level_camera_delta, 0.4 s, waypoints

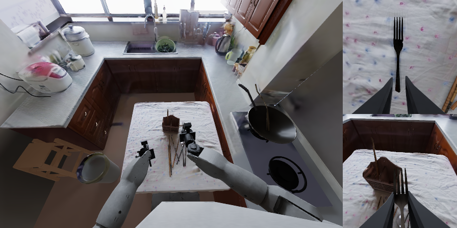R 96 725 372, -14 45 88, 99 1 16, 21. L -166 894 233, -6 97 23, 96 -1 30, 22. Base. Head 0 55. Camera 963, 1 82 57, 100 -1 0

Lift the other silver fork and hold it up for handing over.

R495505495499499500479 L501514500496500499502 B500500500
